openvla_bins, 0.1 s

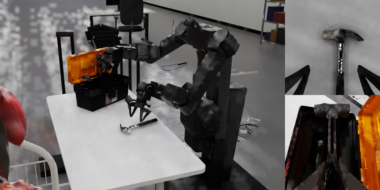R -281 -130 2202, -47 87 -18, -80 -33 50, 21. L -33 122 1855, -28 95 10, -61 -26 74, 89. Camera 822, 0 -94 -34

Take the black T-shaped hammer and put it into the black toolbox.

128 128 127 128 128 128 0 128 128 128 128 128 128 229
